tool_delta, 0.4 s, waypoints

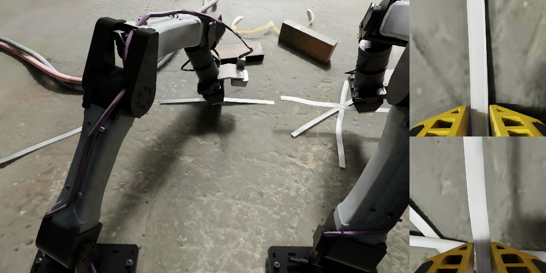R 400 494 430, 32 94 -6, -16 -1 -99, 13. L 36 547 516, 34 94 -2, -2 -1 -100, 18. Camera 564, -1 82 57, 100 1 0

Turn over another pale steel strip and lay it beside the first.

R516501453500500500487 L500498502500502501521
